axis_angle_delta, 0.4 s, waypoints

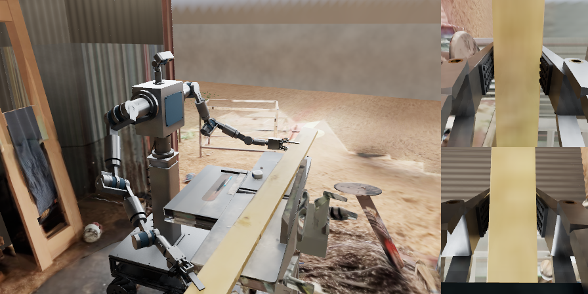R 631 -883 23, 81 -58 -3, -3 1 -100, 34. L 735 649 29, 99 16 -3, 3 0 100, 34. Camera 992 -1672 847, -32 88 -34, 94 34 0

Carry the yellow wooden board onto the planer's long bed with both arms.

right position: 0.2 0.0 -1.4; rotation: 0.67 -0.70 0.24 0.6; gripper: 0.0
left position: 0.2 -0.1 -1.6; rotation: -0.26 -0.76 -0.59 0.5; gripper: 0.0
